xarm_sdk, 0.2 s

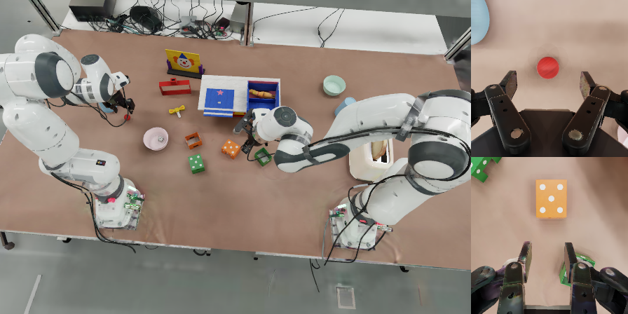R 215 -29 178, 17 30 -94, 87 -49 0, 34. L 399 589 63, -1 0 -100, 2 -100 0, 70. Camera -292 -4 1190, 40 2 -92, 8 -100 2
right.set_servo_cartesian([214.5, -29.0, 177.7, -179.8, -20.0, 60.3])
right.set_gripper_position(342)
left.set_servo_cartesian([398.9, 589.2, 63.4, 179.8, 0.7, 0.9])
left.set_gripper_position(697)

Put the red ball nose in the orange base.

right.set_servo_cartesian([214.5, -29.2, 177.6, -179.8, -20.0, 60.3])
right.set_gripper_position(337)
left.set_servo_cartesian([398.6, 589.2, 63.2, 179.7, 0.6, 1.0])
left.set_gripper_position(646)
